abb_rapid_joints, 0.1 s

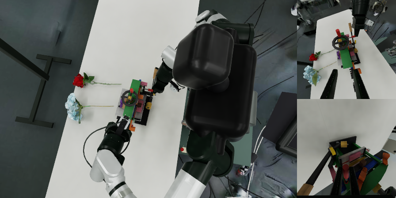R joints -18 -46 41 -137 152 -67 -22, 224 -62 192, 27 48 -83, 1 87 50, 14. L joints -62 88 -56 -104 -45 -54 3, 333 175 335, -5 -72 -70, -96 22 -17, 36. Camera 198 234 1250, 5 -22 -97, -98 -22 0
T_ROB_R: MoveAbsJ [-17.9,-46.2,40.5,-137.0,151.7,-66.6,-21.7], vmax, fine, tool0;
T_ROB_R: g_MoveTo 13.5;
T_ROB_L: MoveAbsJ [-62.5,87.9,-55.9,-104.4,-45.4,-54.3,3.4], vmax, fine, tool0;
T_ROB_L: g_MoveTo 35.7;

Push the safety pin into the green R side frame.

T_ROB_R: MoveAbsJ [-18.5,-46.4,40.2,-136.6,151.0,-66.6,-21.9], vmax, fine, tool0;
T_ROB_R: g_MoveTo 0.0;
T_ROB_L: g_MoveTo 36.0;
